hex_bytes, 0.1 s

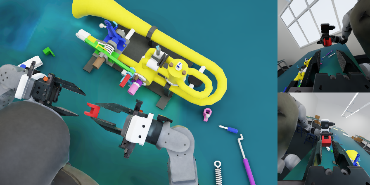R -82 692 222, -94 -6 34, 34 -34 88, 24. L -131 710 247, 89 -18 -41, -34 36 -87, 41. Camera 949, 0 93 36, 100 0 0

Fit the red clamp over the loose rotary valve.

800800800800800800F0A815801848800800800852
